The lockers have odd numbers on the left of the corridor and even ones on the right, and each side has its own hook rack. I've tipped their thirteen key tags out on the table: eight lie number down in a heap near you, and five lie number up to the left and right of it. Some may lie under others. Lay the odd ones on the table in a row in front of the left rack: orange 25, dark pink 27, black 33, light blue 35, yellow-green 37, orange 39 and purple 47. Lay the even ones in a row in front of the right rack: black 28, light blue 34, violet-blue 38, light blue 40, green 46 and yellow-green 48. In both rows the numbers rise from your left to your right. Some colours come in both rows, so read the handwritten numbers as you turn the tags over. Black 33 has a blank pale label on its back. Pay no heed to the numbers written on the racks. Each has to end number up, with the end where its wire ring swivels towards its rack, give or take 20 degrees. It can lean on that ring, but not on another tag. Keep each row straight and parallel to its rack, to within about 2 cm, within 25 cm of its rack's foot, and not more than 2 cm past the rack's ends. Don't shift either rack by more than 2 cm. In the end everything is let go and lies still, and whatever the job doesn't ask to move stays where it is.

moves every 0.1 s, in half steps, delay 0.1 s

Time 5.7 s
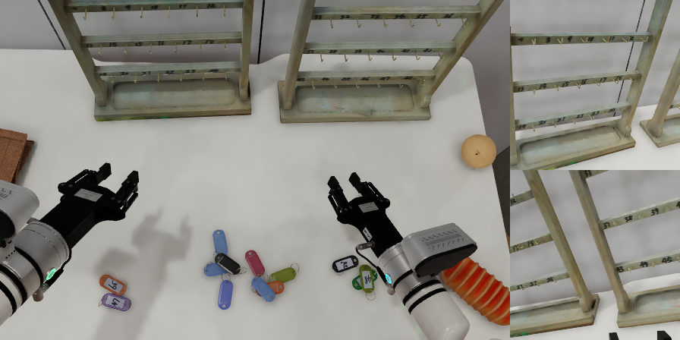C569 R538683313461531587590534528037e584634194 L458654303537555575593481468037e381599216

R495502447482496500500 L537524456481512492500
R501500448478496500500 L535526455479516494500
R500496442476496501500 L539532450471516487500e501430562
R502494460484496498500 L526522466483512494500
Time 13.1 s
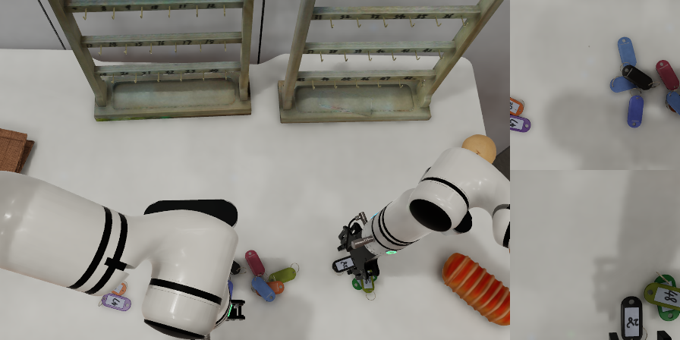C569 R544707285490599497533501406037e589599259 L487679260500600500600500501037e447562269

R506516501
R506516501
R506514501
R502514498
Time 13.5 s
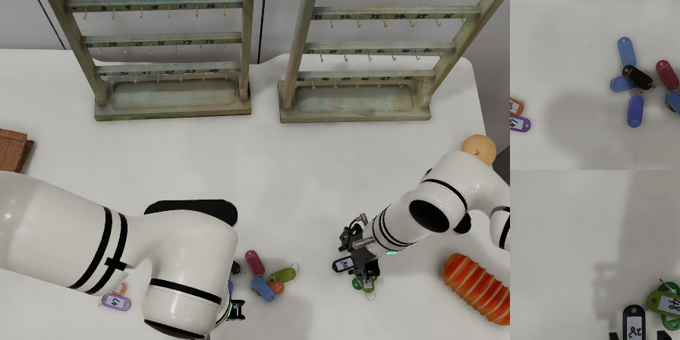C569 R545710285490599497533500406037e589601259 L487679260500600500600500501037e447562269

R500516498
R498516498
R500514498
R500512498
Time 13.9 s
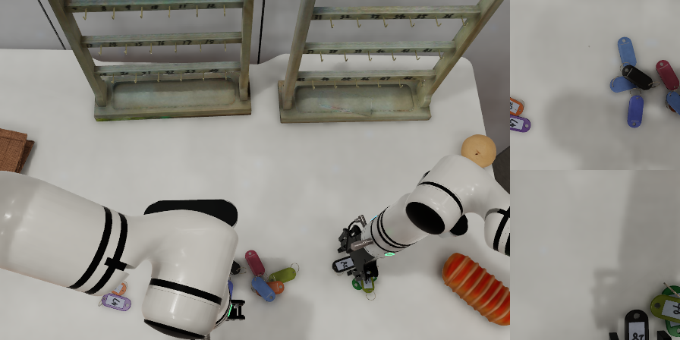C569 R545713285490599497533500406037e588603259 L487679260500600500600500501037e447562269

R500510498
R500508498
R500506498
R502504498
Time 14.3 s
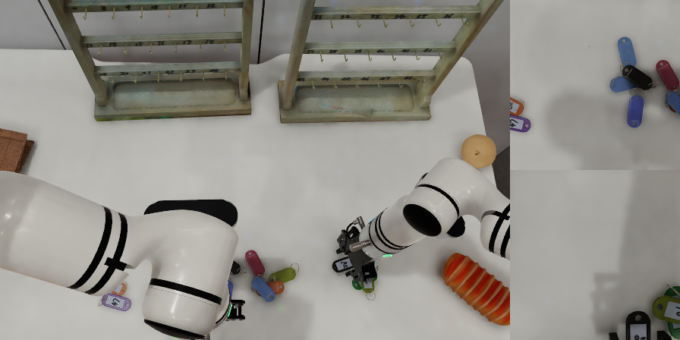C569 R545714285490599497533500406037e588604258 L487679260500600500600500501037e447562269

R500504500
R502504500
R500504498
R500504498
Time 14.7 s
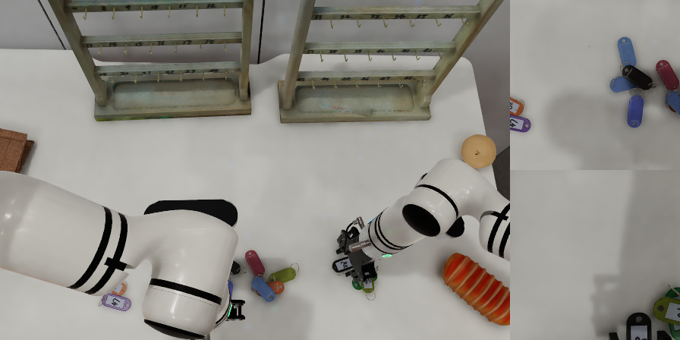C569 R545715285490599497533500406037e587604258 L487679260500600500600500501037e447562269

R500506498
R500506500
R502504498
R500504498
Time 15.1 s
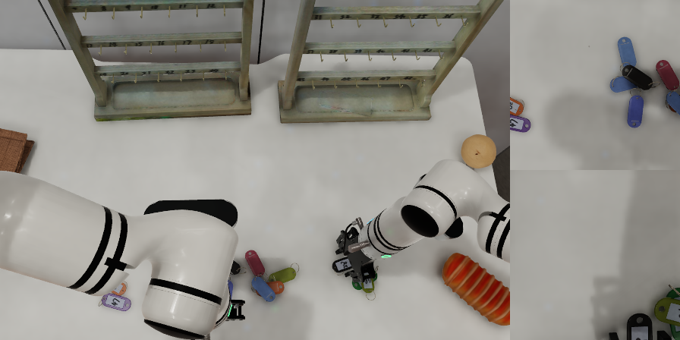C569 R544716285490599497533500406037e587604258 L487679260500600500600500501037e447562269

R502504498
R500504500
R500500500
hold
R500498500
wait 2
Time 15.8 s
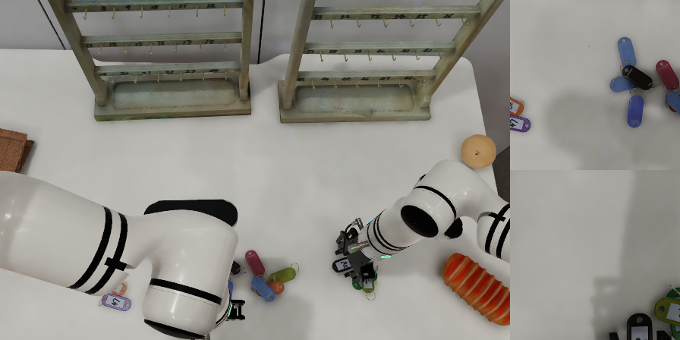C569 R544716285489599497533500406037e587605258 L487679260500600500600500501037e447562269

R504500500
R504502500
R504504500500500498495
R502504500500500498495
R500504498500500500491
R500504498500500500491
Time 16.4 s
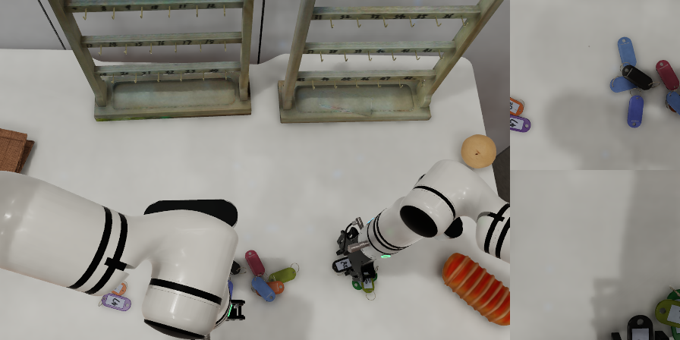C569 R545716285490599497533500406032e587605258 L487679260500600500600500501037e447562269

R500504498500500500491
R500504498498500500491
R500500498498500500491
R500496498500500500492
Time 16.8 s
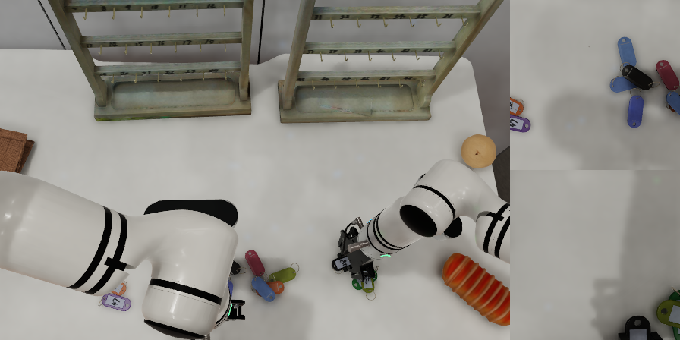C569 R545716285490599497533500406021e587605259 L487679260500600500600500501037e447562269

R500480496500500500493
R502464500500500500495
R504442502500500500506
R502430504
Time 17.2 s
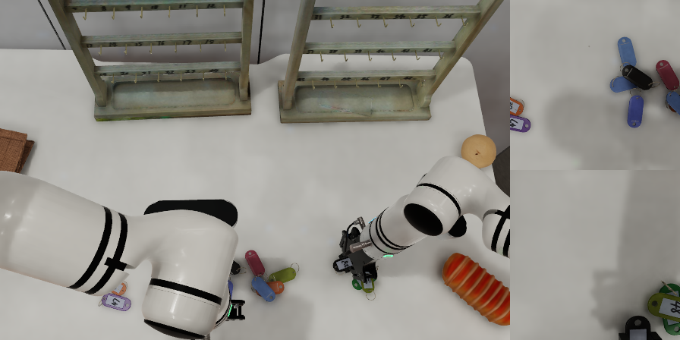C569 R544711284490599496533500406021e588602259 L487679260500600500600500501037e447562269

R504454504
R504484504
hold
hold
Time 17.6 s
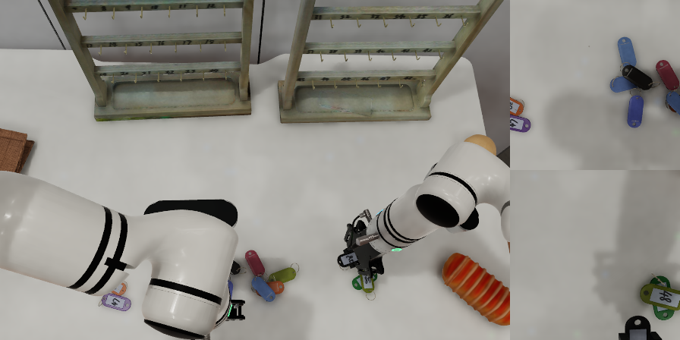C569 R545704285490599497533500406021e590597259 L487679260500600500600500501037e447562269

hold
R493486513500516498500 L504512502
R485474527500530498500 L506524505
R478478540502534500500 L504528504500502498500e487546509
R478488540500536500500 L504528504500504498500e481552508
R476494538498538500500 L504526504
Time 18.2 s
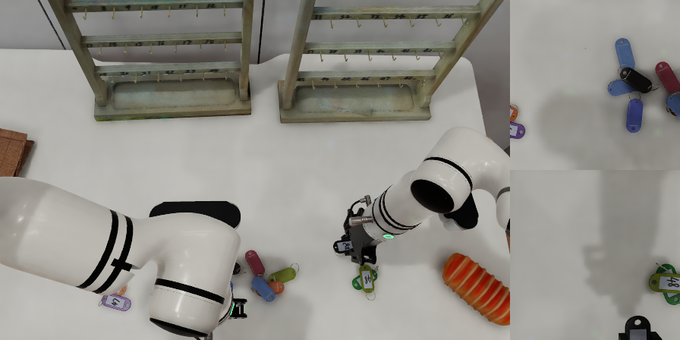C569 R542701290490600499512500401021e588596261 L488683261500600501600500500037e447567270

R474496535500538500500 L506524505498502500500
R477498532500538500500 L504522504e490546501
R479500532500536500500 L504522502500502500500e484552500
R481500530500538500500 L504522502
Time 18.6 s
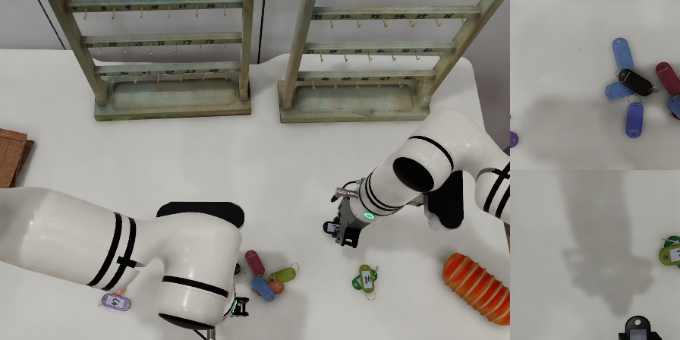C569 R538700297491600501483499401021e583596264 L489688262500600500600500498037e445575271

R481502528500538500500 L506520503500504500500
R483502526500538500500 L504518504
R483502524500538500500 L504518504e484546496
R484504522500536502500 L502518504500502500500e481552494
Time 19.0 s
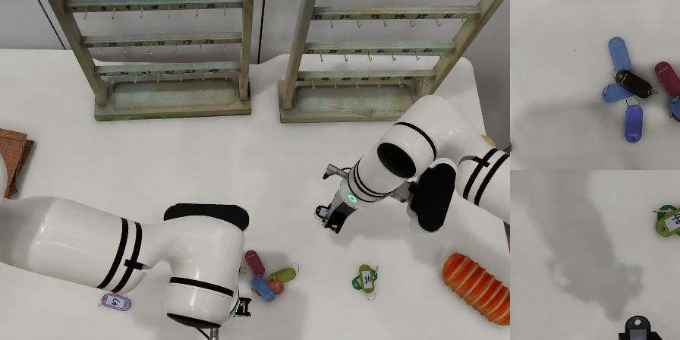C569 R535700303491600503455499411021e578598266 L490692263500600500600500495037e445580270

R484504520500536502500e482516502 L504518500498502500500
R486504521502538502500 L504516500
R486506517500538502500 L502514502500502500500
R488508515500538502500 L502514502e489532493
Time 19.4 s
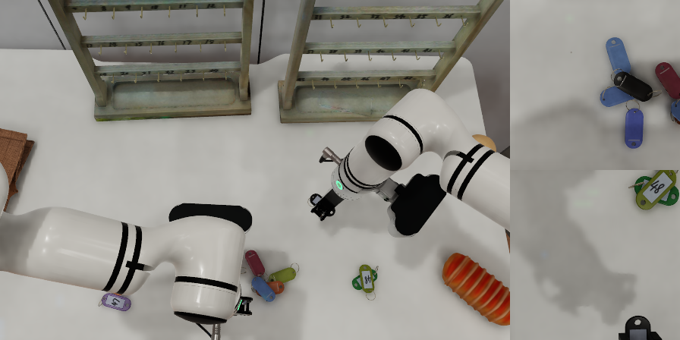C569 R533701307492599506432499427021e575600267 L490695263500600500600500493037e443588269

R486506517502538502500 L502514502500504500500e487538491
R486506515502536502500 L502514498
R488506515500536504500 L502514500500502498500
R488506515500538504500 L502512502
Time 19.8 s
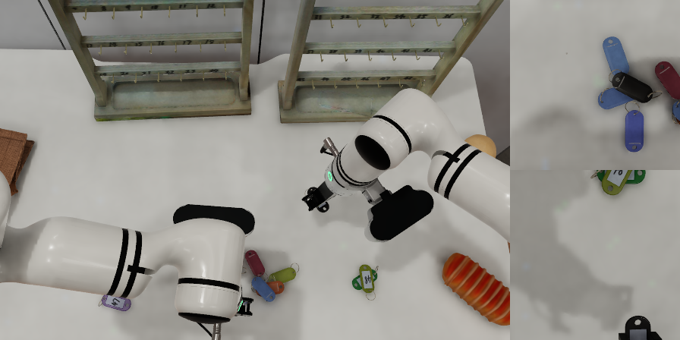C569 R531702310492599508414498449021e572601267 L491698264500600500600500491037e442593268

R491508513502538504500 L500512500500504500500
R489508511502536504500 L502512500e495524491
R493510507500538504500 L500512500500504500500e493528491
R493510505500538504500 L500510498
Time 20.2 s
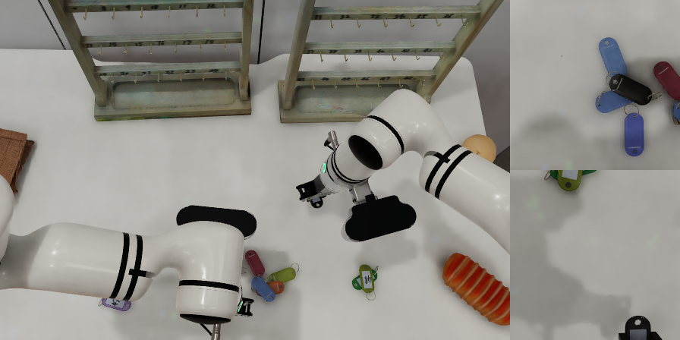C569 R530704313492599511403495476021e570602267 L491700264500600501599500488037e442595267

R495510506502538504500 L500508500
R496508502502520502500e501516492 L500504500
R496504498e501514494
R498502496
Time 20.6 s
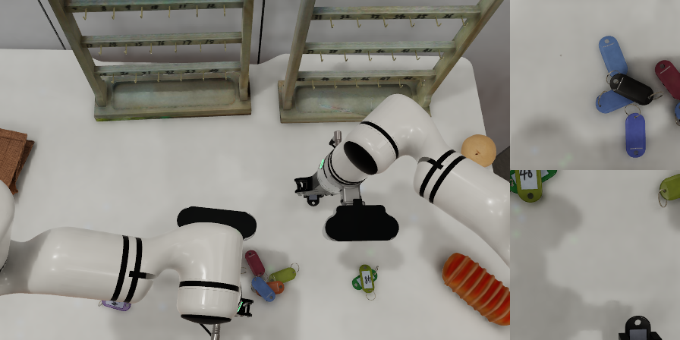C569 R529705314493599513400493496021e569604267 L491701264500600500599500488037e441597266

hold
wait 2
R498504500 L502504504
R498506500 L501508510
R498506500 L501510512
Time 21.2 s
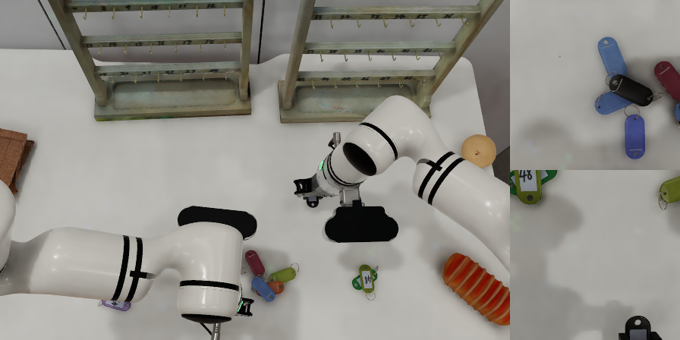C569 R529705313493599513400493495021e569605266 L491702265500600501599500487037e441598266

R500506500 L501510510
R500506500 L503508510
R500506500 L501508510498502500500e499516494
R500504500 L501506508e497516494
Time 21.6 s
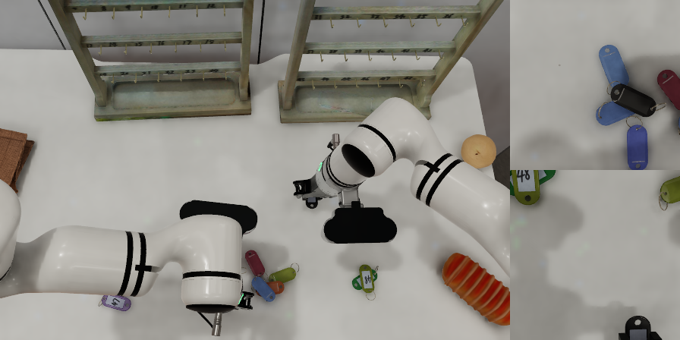C569 R529706313493599513400493495021e569606266 L491704267500600500599500487037e442599266

R500504500 L501508508
R502506500 L501508512
R500506500 L501508512
R500506500 L503508512
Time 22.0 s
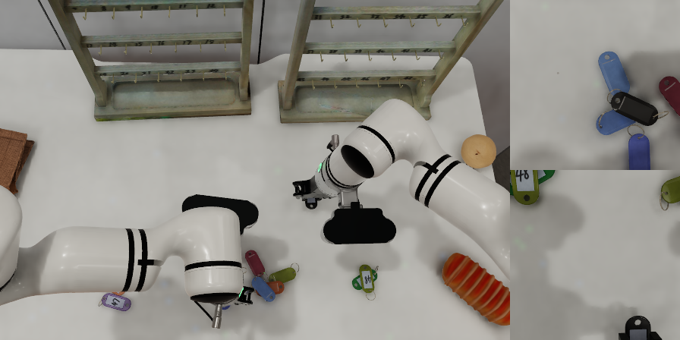C569 R529707313493599513400493495021e569606266 L491705269500600500599500486037e442601265

R500506500 L505508511
R502506502 L503508510
R502506500 L503504508
R500504500 L503506506
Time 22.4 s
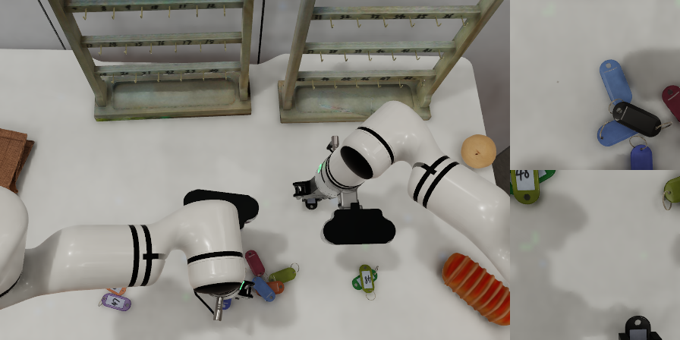C569 R529708313493599513400493495021e568607266 L492707272500600500599500486037e443602264

R500504500 L503510506
R500506500 L503512506
R500506500 L501512506
R500506500 L501512506
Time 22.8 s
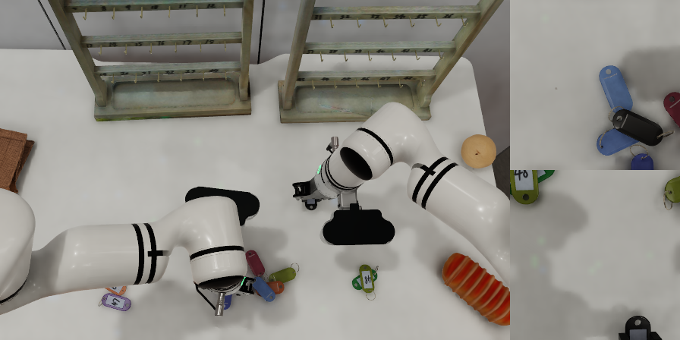C569 R529709313493599513400493495021e568607266 L492709273500600500599500486037e444603264

R500506502 L501514508
R500504500 L500510504
R500506500 L500510500
R500508500 L500512500
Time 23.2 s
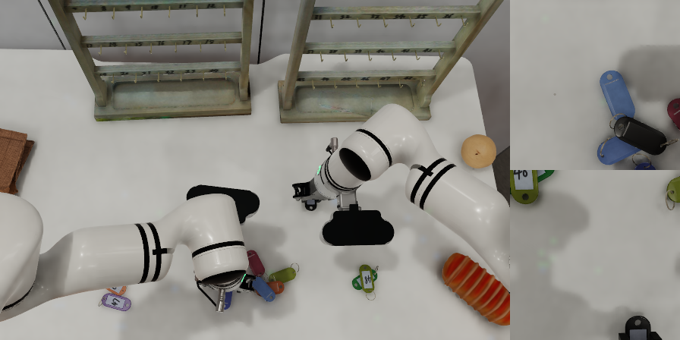C569 R529710313493599513400493495021e568607265 L492711274500600500599500486037e445604263

R500510500 L500514500
R500508500 L500514500
R500510500 L500510498
R500514500 L500508500
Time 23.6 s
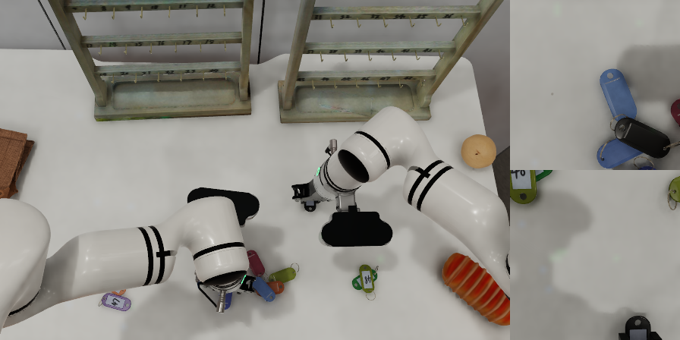C569 R529711313493599513400493495021e567608265 L492714274500600500599500487037e446605262

R500510500 L498506502
R500504500 L498504502
L500504500
hold
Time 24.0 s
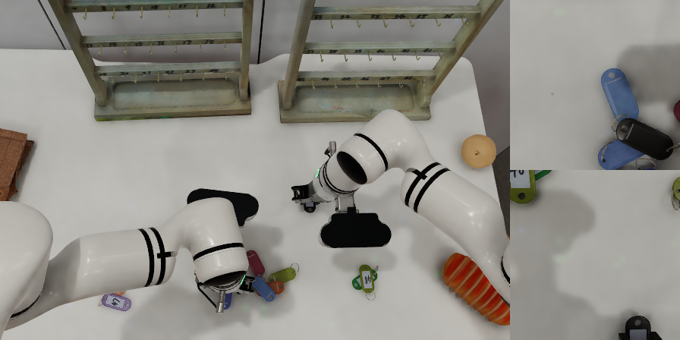C569 R529712313493599513400493495021e566609265 L492715274500600500599500487037e446606262

L500504500
hold
L500502500
L500502500
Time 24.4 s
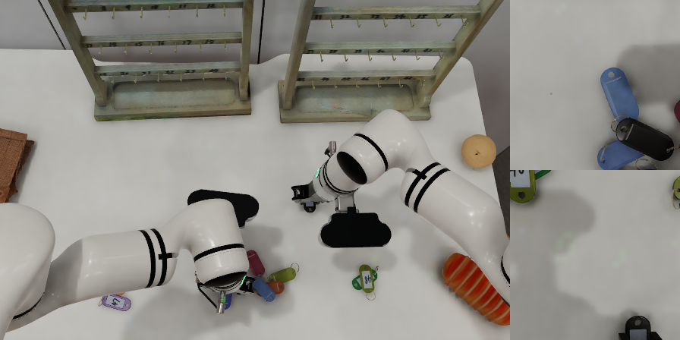C569 R529713313493599513400493495021e566609265 L492716274500600500599500487037e446606262

L500504502
L498504502
L500500500
hold
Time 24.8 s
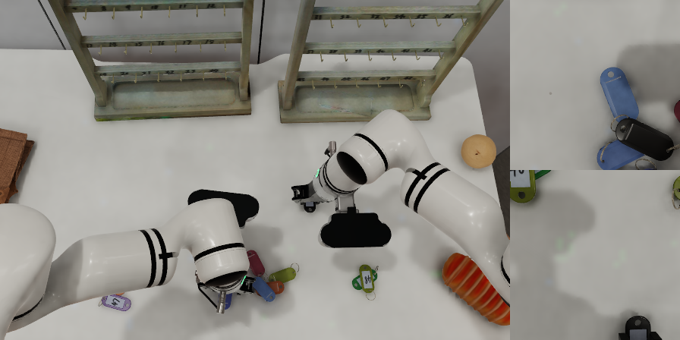C569 R529713313493599513400493495021e566609265 L492716274500600499599500487037e447607261

L500498500
L500496500
hold
hold
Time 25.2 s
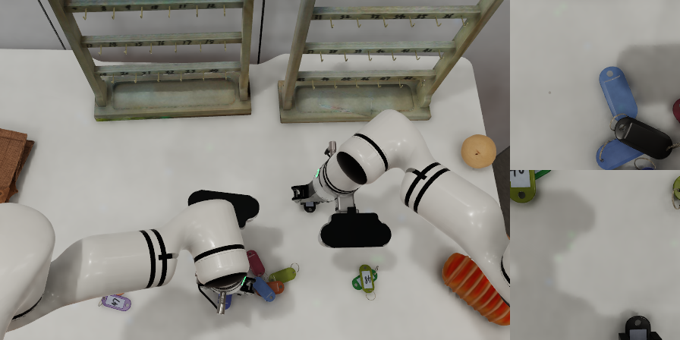C569 R529713313493599513400493495021e566609265 L493715274500600500599499486037e446606262

hold
R500506500 L496500502
R500514500 L496502504
R500512500 L496504504500498502495
R500508498 L498504502500498502495
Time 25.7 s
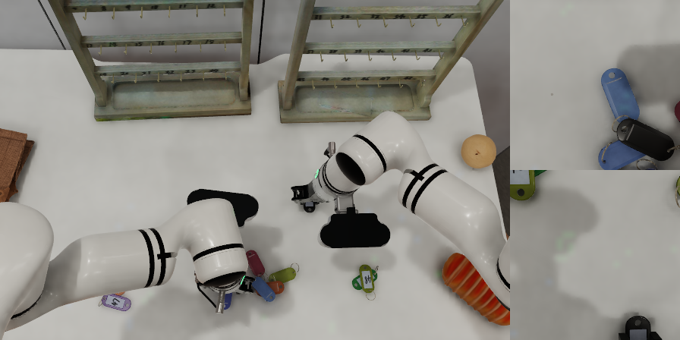C569 R529714313493599513400493495021e565610265 L492715275500600500599500487036e446606262

R500504500500500502514 L502502498500500500491
R500504498500500502510 L504502496500500498491
R500500498500502500506 L502502498500500500491
L500502498500500500491
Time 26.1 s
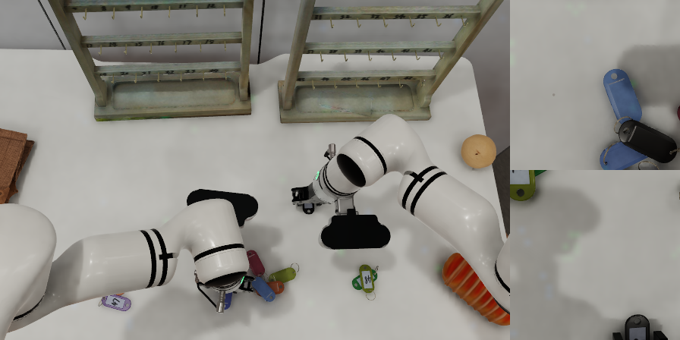C569 R529715313492599513400493495031e565610264 L492716275500600500599500487025e447607261

R502492502 L500498498500500500491
R502488502 L502494500500500500493
R500470502 L500478502500500500493
R498454500 L500464500500500500495
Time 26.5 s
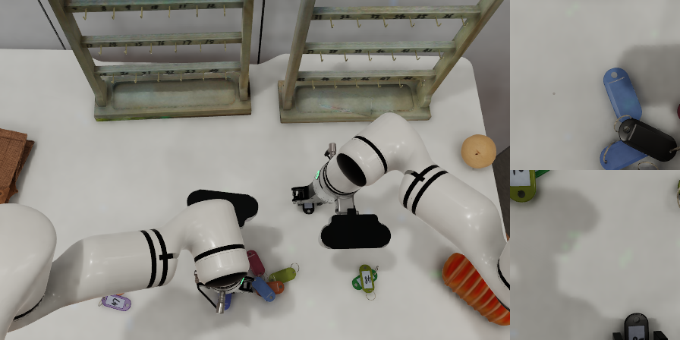C569 R529713313493599513400493495031e566609265 L492715274500600500599500487021e446606262

R502436504 L500444500500500500506
R504428504 L502430500
R504452504 L502454502
R502482504 L502486500
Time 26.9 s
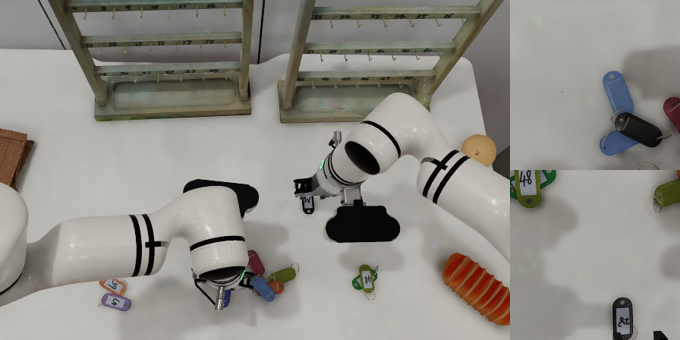C569 R529702313492599513400493495031e571604266 L492705275500600500599500488021e443600265

hold
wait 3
R495486491501502514506 L502486500499500486500
R490474483503502528506 L504472500499498472500
R499466474504504535500 L500460504500496466500
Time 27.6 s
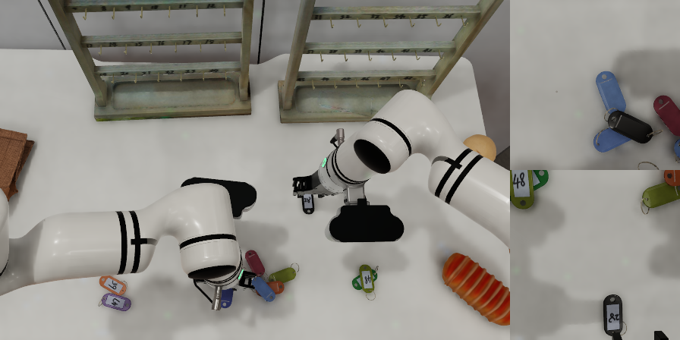C569 R527699312486598513401486495033e575603265 L493702274506600500599494487021e438599265

R500462466504506537500 L504454500500496464500
R500462462502506536500 L506452503500496462500
R500464460502504536500 L506452505500494462500
R500466458502504536500 L508450503500494464500
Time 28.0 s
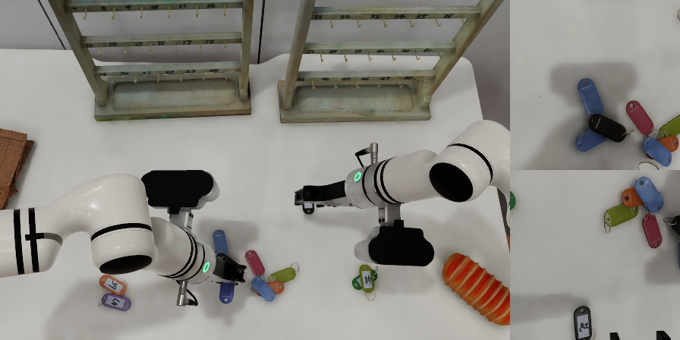C569 R525691305461591516408461496036e593604254 L493693275531595500594469489021e418598262

R501466456500506536500 L508450503498494464500
R501466456500506538500 L508450503498494462500
R499466456500506538500 L505452507498494464500
R499466456498506538500 L508452505498494464500
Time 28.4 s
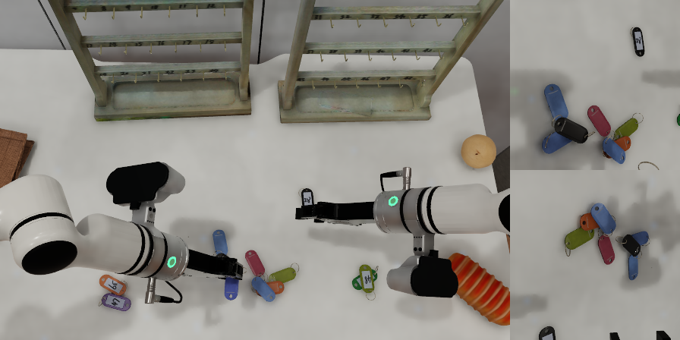C569 R523683297438576518422438496036e603609238 L495682275555584500583445490021e403599254

R496464459498504538500 L507450509496492463500
R492462461496504538500 L505452509496492463500
R490460463496504538500 L505452509496492463500
R485456468496502538500 L506452505494494463500
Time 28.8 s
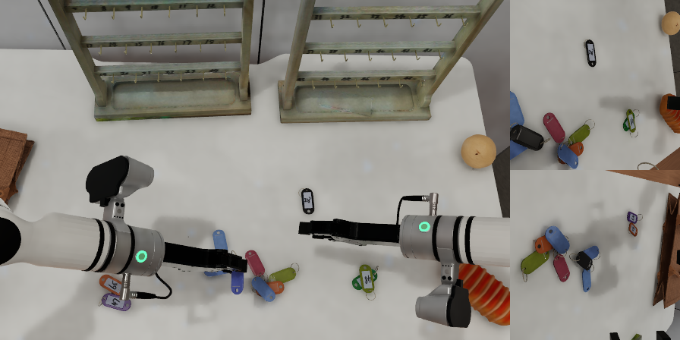C569 R522674289420557519441419497036e606615225 L497672276575566501566425492021e395604243

R485454472496502538500 L505452507494494463500
R482450478496500538500 L507452509494494463500
R482450482496500538500 L507452507494496463500
R481446488498500540500 L505450507496496463500
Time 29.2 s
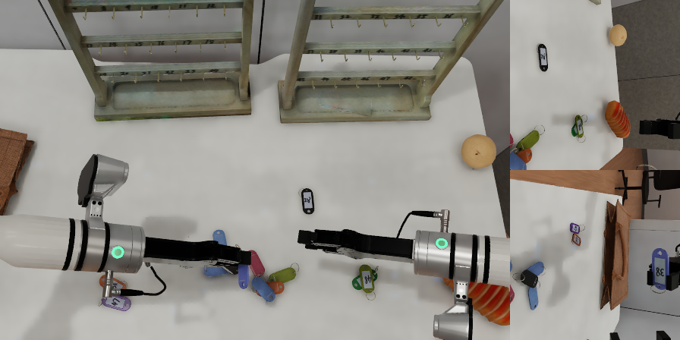C569 R518664284408535518464407498036e603621218 L499662277590544501544411496021e395613233

R479448490498498540500 L505450507496496463500
R478446496496498538500 L505450507496496463500
R476444499496496538500 L505450507494498463500
R480454500498496538500 L504460504494498461500
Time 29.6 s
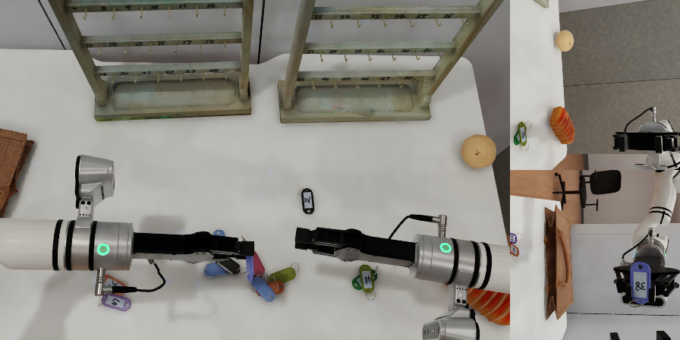C569 R515653282402509517491400500036e597627219 L501651277598520501520402498021e401621229

R484466500498496538500 L502470504496498463500
R490484501497498524500 L502486502496498479500
R494494501499498508500 L500496504499500494500
hold
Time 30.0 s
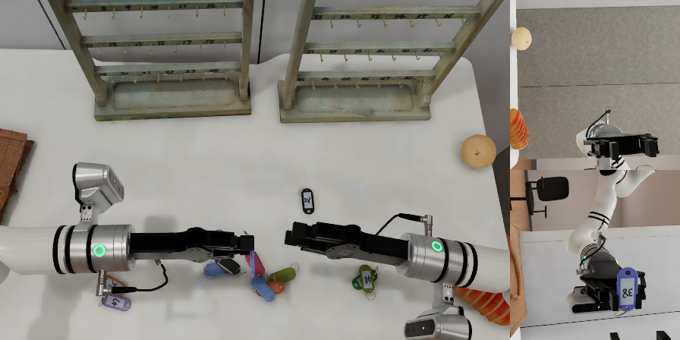C569 R512648282402489514511401501036e590631224 L501647278600501502501400501021e407625229

hold
hold
hold
R484498476500502496500
R470496457501502494500
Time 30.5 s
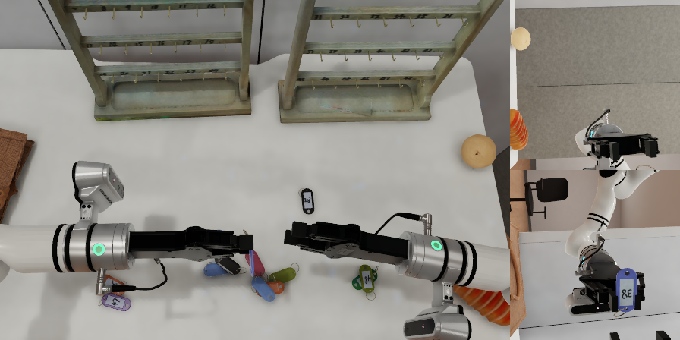C569 R511647281402489514511401501036e590631224 L501647278600500501500400501021e407625230

R478500459
R479500474498502496500
R474500477
R476500475500500496500
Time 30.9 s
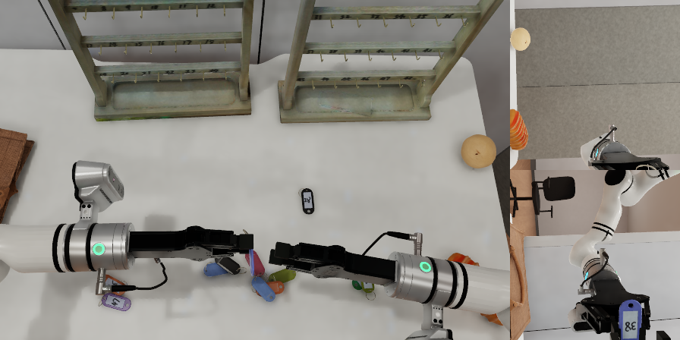C569 R506647275401492515508400500036e591632214 L501647278600500501500400500021e408625230

R480500482498502496500
R485498486
R487500493
R486502501
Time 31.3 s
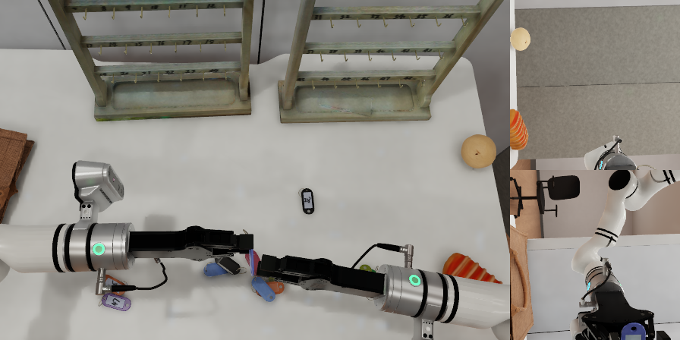C569 R503646271401495516506400501036e591632210 L501647278600500501500400500021e408625230

R484500502
R484500502
R484498500
R488498501500498500495
